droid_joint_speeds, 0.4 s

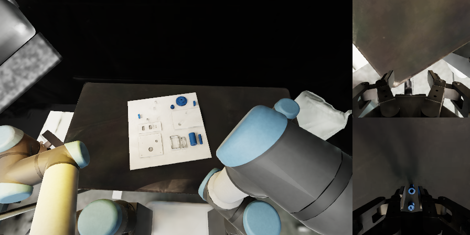R joints -220 -91 143 -142 -90 50, 341 -365 42, -1 0 -100, -100 0 1, 23. L joints -157 -119 143 -113 -90 58, 180 469 143, 0 0 -100, -58 -81 0, 58. Camera -16 2 894, 49 2 -87, 2 -100 -2

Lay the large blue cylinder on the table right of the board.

[0.15, -0.26, -0.08, 0.34, 0.00, 0.11, 0.62, 0.00, 0.00, 0.00, 0.00, 0.00, 0.00, 0.32]
